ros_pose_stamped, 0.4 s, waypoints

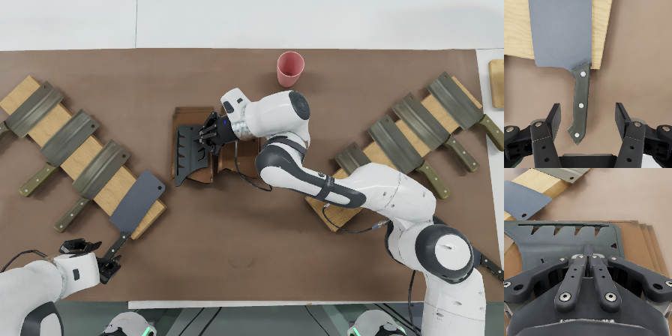R 619 153 63, -8 79 -61, 99 0 -14, 1. L 303 382 103, 8 -6 -100, -56 -83 0, 63. Camera 436 -8 860, 12 0 -99, -1 -100 0
right_pose: {position: {x: 0.6188, y: 0.1527, z: 0.0628}, orientation: {x: -0.657, y: -0.611, z: -0.266, w: 0.353}}
right_gripper: {position: 0.0007}
left_pose: {position: {x: 0.3026, y: 0.3817, z: 0.1031}, orientation: {x: 0.955, y: -0.294, z: 0.046, w: 0.016}}
left_gripper: {position: 0.0628}

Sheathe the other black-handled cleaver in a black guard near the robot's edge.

right_pose: {position: {x: 0.6188, y: 0.1527, z: 0.0627}, orientation: {x: -0.657, y: -0.611, z: -0.266, w: 0.353}}
right_gripper: {position: 0.0004}
left_pose: {position: {x: 0.3082, y: 0.3905, z: 0.0340}, orientation: {x: 0.951, y: -0.304, z: 0.047, w: 0.017}}
left_gripper: {position: 0.0629}
